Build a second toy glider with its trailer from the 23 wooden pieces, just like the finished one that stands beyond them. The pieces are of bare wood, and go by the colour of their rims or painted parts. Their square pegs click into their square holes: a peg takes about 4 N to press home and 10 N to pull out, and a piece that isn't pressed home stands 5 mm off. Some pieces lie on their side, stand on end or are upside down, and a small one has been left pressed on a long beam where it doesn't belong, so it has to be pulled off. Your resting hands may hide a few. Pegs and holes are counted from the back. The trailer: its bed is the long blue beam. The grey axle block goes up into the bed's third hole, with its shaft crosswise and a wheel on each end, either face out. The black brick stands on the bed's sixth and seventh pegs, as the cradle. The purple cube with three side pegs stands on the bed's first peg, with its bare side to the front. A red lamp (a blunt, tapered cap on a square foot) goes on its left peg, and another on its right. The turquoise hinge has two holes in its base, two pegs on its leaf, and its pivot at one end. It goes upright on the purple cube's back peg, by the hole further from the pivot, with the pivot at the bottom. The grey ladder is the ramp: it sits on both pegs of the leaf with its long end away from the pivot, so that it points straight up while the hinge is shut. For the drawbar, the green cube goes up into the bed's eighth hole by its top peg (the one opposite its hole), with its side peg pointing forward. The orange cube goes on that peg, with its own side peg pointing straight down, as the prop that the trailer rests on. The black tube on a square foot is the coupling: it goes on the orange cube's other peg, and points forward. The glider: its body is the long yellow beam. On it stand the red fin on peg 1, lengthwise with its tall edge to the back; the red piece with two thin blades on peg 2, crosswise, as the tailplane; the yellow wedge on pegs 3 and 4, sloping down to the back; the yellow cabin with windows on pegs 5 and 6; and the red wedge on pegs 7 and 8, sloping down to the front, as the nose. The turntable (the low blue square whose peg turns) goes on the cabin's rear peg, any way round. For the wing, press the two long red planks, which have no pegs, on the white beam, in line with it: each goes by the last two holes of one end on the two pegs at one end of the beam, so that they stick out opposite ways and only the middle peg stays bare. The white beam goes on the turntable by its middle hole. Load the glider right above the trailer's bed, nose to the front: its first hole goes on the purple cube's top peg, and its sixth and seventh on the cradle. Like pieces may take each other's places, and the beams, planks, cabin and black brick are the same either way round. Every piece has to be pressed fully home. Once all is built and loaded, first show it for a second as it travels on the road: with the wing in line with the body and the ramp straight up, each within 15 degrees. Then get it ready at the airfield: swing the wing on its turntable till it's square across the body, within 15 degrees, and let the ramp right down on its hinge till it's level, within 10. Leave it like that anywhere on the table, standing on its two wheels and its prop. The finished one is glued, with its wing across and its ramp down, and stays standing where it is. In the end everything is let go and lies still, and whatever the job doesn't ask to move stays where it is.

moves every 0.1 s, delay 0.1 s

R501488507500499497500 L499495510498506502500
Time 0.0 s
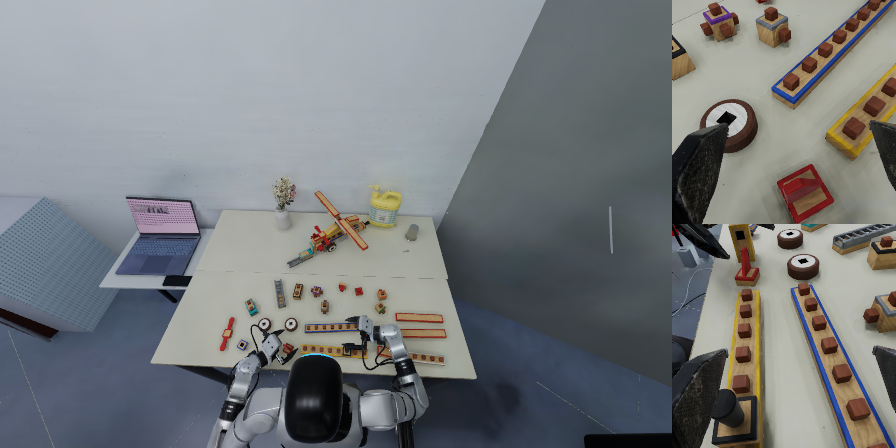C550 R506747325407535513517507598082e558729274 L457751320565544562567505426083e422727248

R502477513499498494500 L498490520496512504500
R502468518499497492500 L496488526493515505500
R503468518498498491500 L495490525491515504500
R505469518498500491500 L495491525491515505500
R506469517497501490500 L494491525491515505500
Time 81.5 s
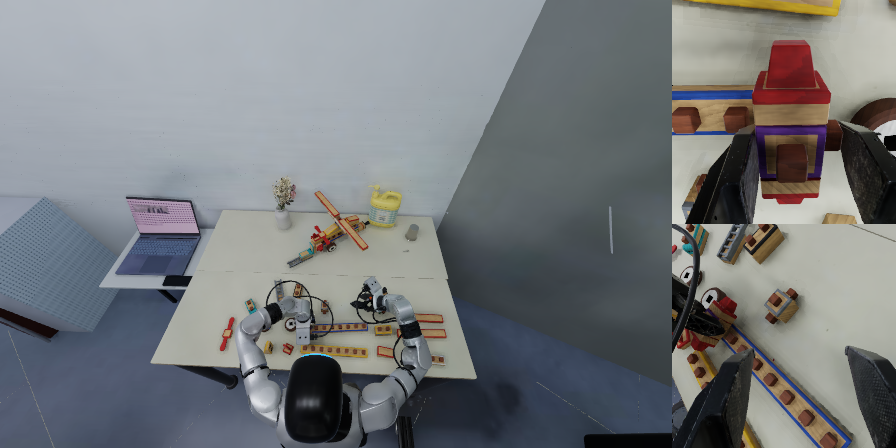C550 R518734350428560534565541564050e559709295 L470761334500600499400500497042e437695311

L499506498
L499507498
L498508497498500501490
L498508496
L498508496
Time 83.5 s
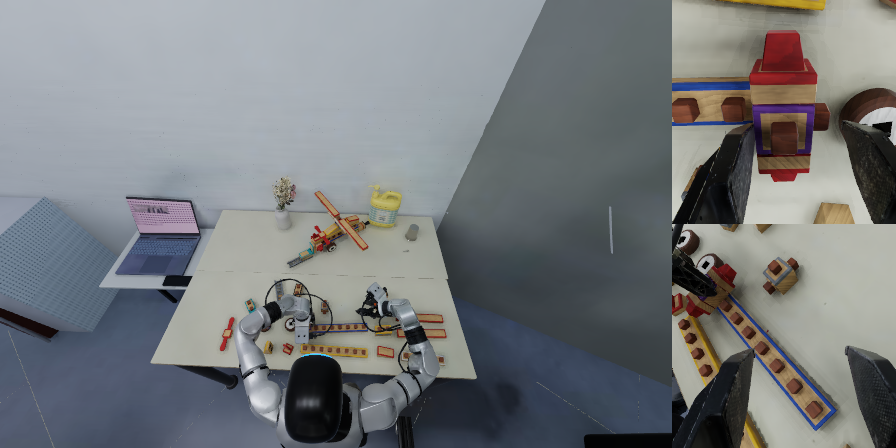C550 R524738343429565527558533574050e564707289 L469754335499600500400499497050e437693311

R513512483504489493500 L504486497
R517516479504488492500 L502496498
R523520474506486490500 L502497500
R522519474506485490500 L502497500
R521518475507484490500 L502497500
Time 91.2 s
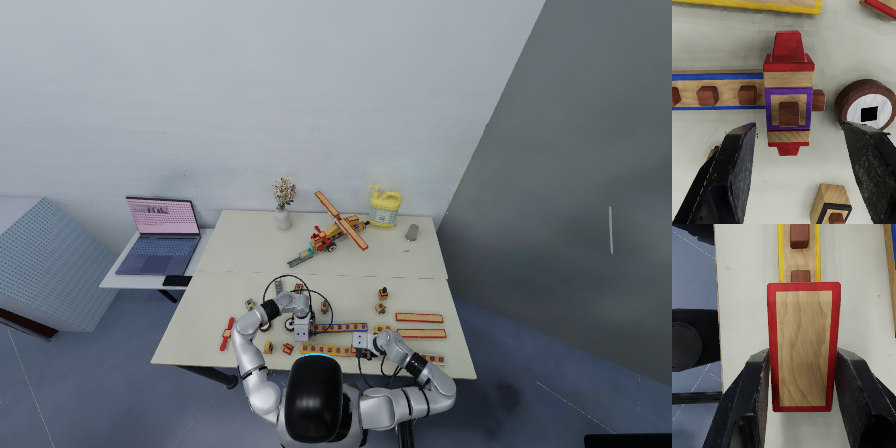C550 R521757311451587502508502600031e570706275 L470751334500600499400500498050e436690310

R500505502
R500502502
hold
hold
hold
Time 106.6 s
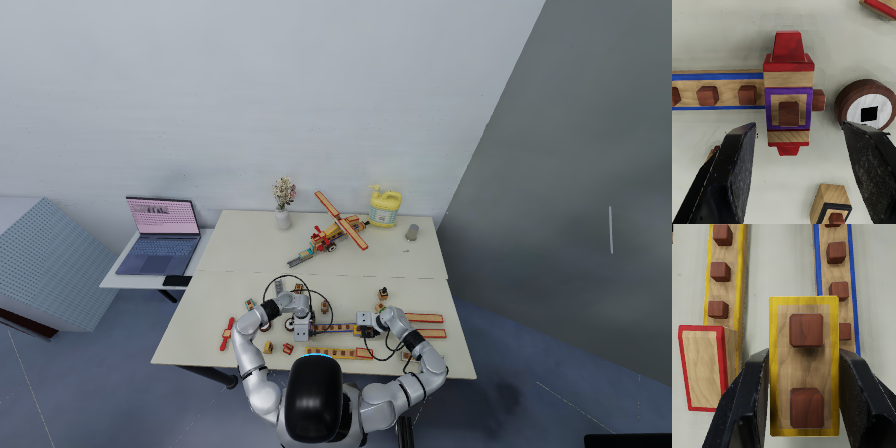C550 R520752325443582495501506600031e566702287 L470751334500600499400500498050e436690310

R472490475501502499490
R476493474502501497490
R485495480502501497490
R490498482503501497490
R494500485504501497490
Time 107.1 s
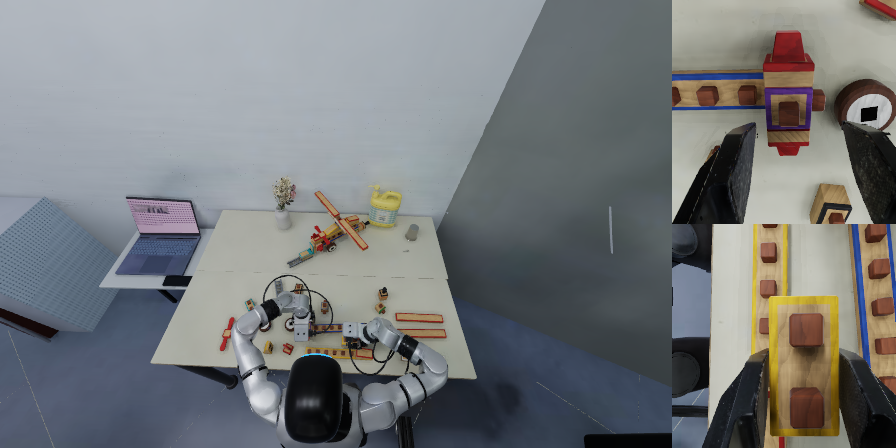C550 R510751315447585499504504600031e567700287 L470751334500600499400500498050e436690310

R496501484503501497490
R497502486502501498490
R498501489502501498490
R498500493
R499502496
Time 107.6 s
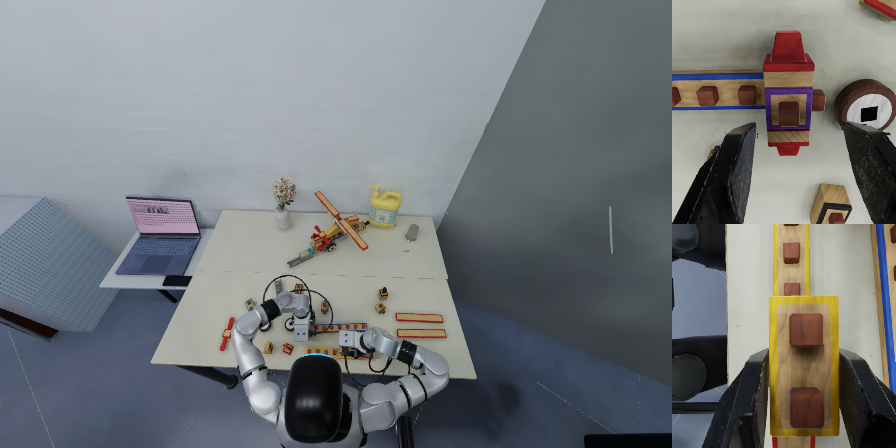C550 R509752311450587502505501600031e567700286 L470751334500600499400500498050e436690310

R499505499
R499507500
R498508500
R499505501
R499502501
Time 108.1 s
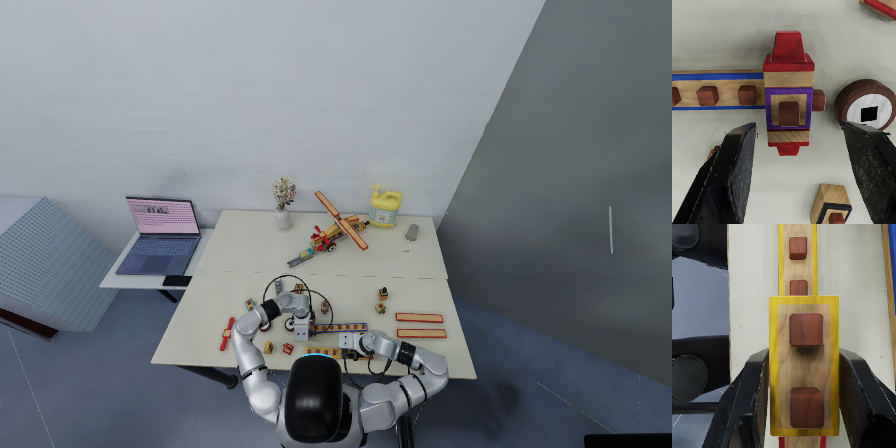C550 R509754310450587501505502600031e567701286 L470751334500600499400500498050e436690310

hold
hold
hold
hold
R499498500
R500496500
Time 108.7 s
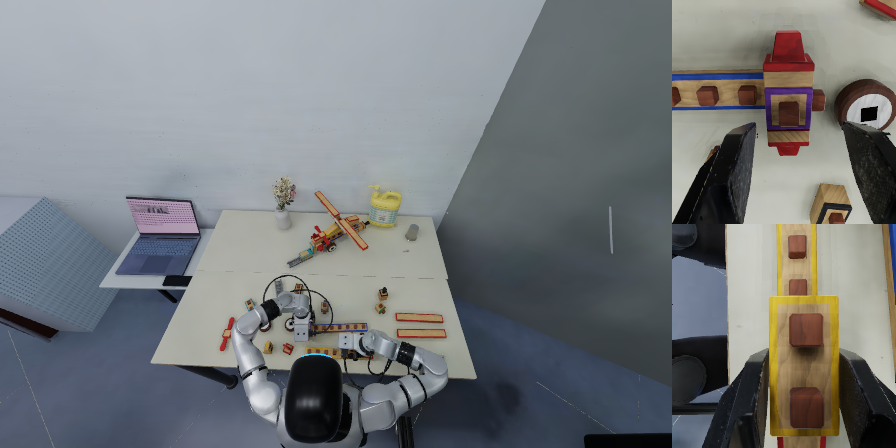C550 R509755310450587502505501600031e567702286 L470751334500600499400500498050e436690310

R499497500
R498498500
R498502501
R499504500
R500506501
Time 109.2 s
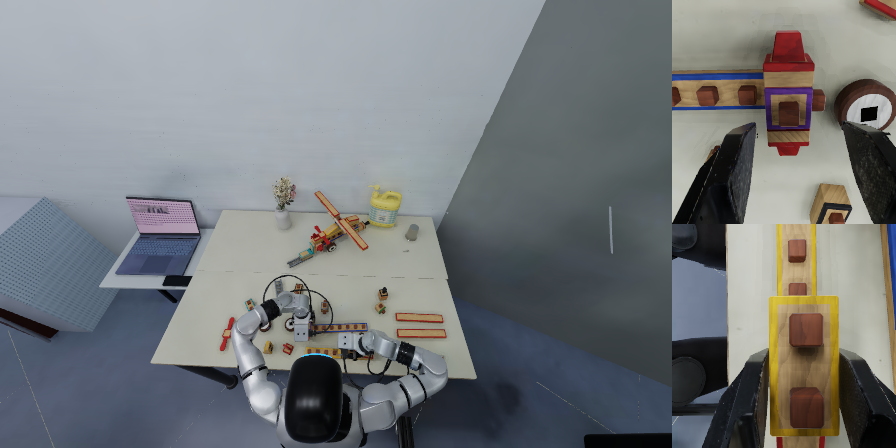C550 R508755310450586502505501600031e567702286 L470751334500600499400500498050e436690310

R501507500
R500508500
R500508500
R501508500
R503508500
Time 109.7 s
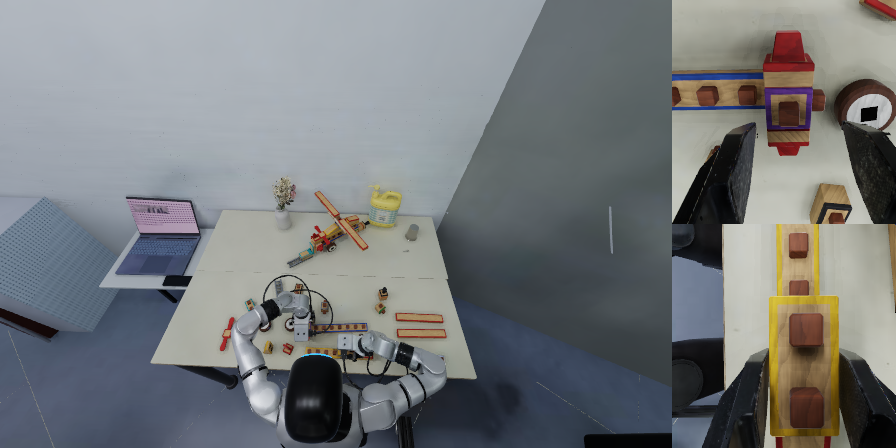C550 R508758310450586502505501600031e566704286 L470751334500600499400500498050e436690310

R503506500
R502503500
hold
hold
hold
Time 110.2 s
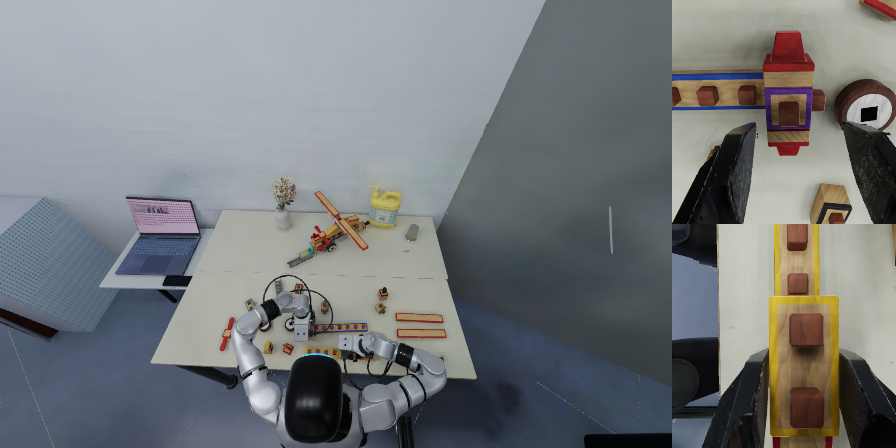C550 R509759311449586502505501600031e566704285 L470751334500600499400500498050e436690310

R501501499501500500490
R502501499
R501501499
R500501500
R500502500
R500503500
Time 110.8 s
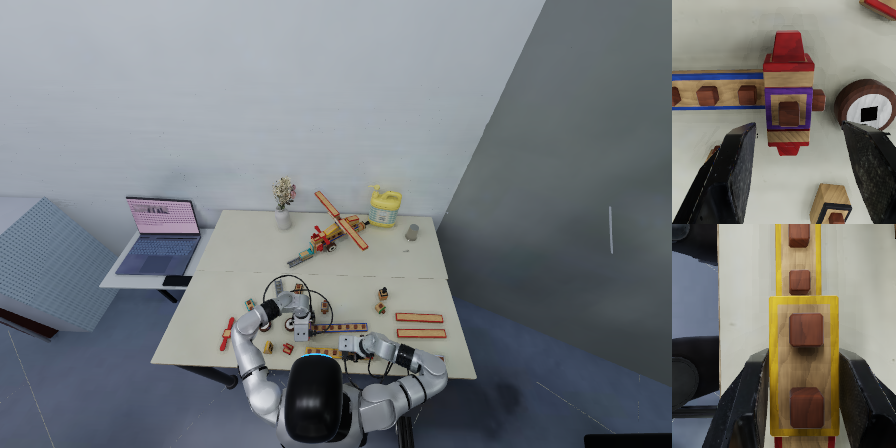C550 R509759310450586503505500600031e567704285 L470751334500600499400500498050e436690310

R500504500
R500504499
R500504499
R500503499
R501505498499500499490
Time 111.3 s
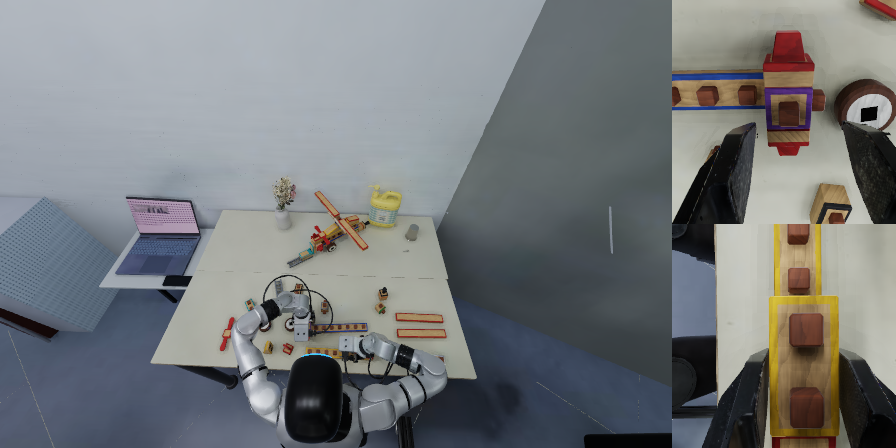C550 R509761310450586503505500600031e567705285 L470751334500600499400500498050e436690310

R502506498498500498490
R503506497498501498490
R504508497498501498490
R504509496498501498490
R505510496497501498490
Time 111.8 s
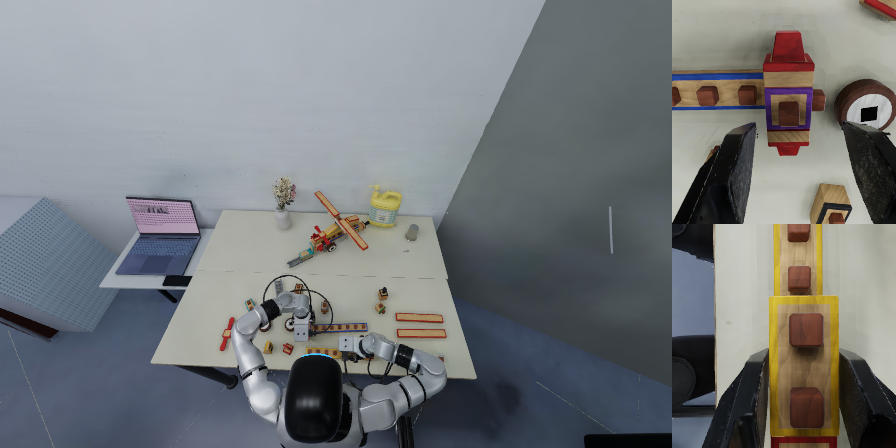C550 R509761310450586502505500600031e566705285 L470751334500600499400500498050e436690310

R506511495497502497490
R507511495497502497490
R500500500500500500490
R500500500
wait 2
R501501500500501499521
R501501500500501499521
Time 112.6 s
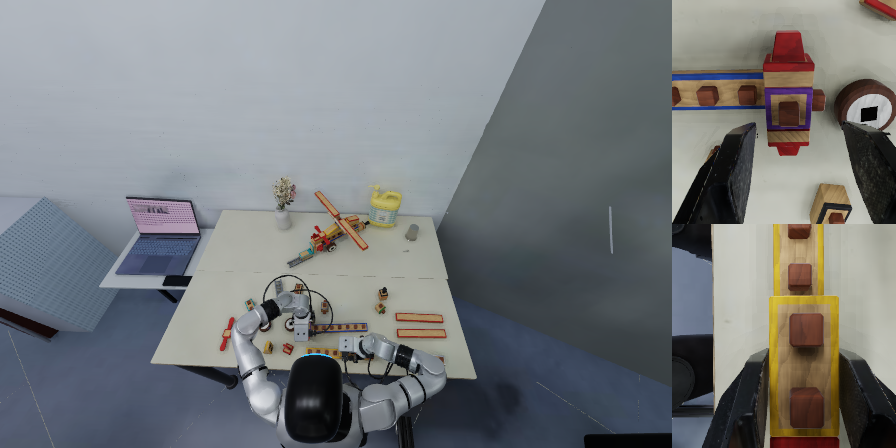C550 R509762310450587502505500600033e566706285 L470751334500600499400500498050e436690310

R501501499500500500518
hold
hold
hold
hold
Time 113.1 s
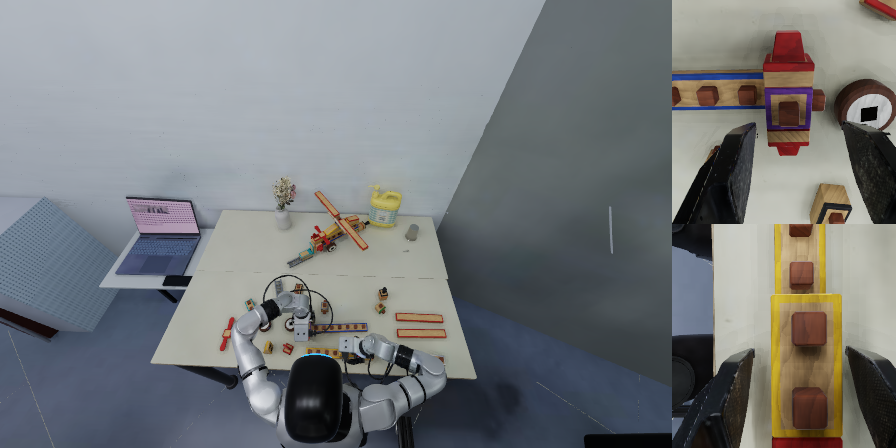C550 R509762310450587502505500600051e567704284 L470751334500600499400500498050e435689310

R503493501 L490497510505497501500
R505486500 L479493519510495502500
R507472500 L470494527515494503500
R507463499 L470496529516494503500
R505473498 L481499520511496502500
R500487497 L480502519510496502500
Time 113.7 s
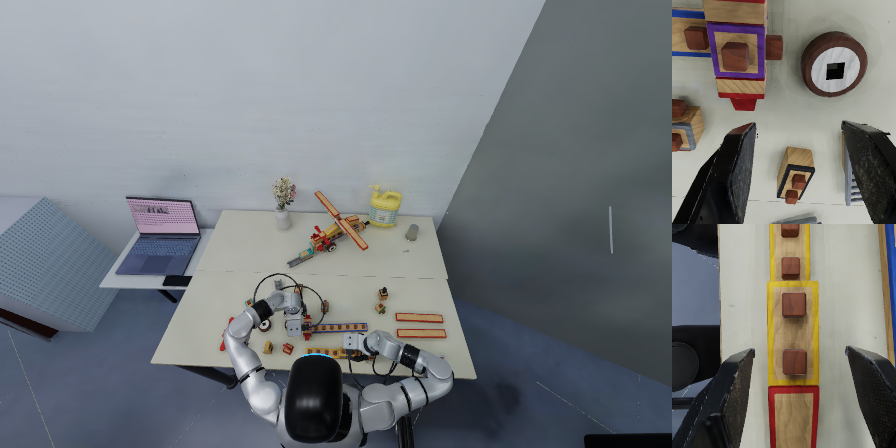C550 R513752311451587504505499600051e569699282 L460749344497599516401499489050e430689307

R498497498 L476504523512495502500
L468506529515493503500
L468508530516493504500
L479506520511495503500
L481506518510496503500
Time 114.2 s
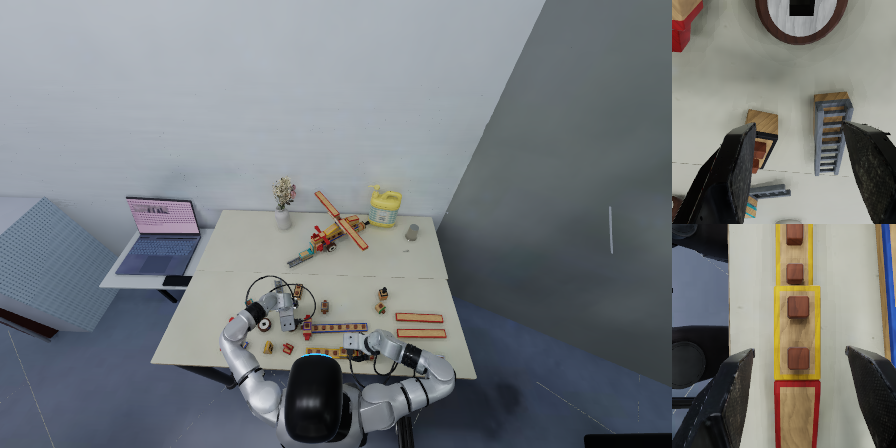C550 R513752310450587503504499600051e569698282 L450752354493594533402499481050e428691306

L482508517509496502500
L479509517509495503500
L484506512507497502500
L488506510506498502500
L489506509505498502500
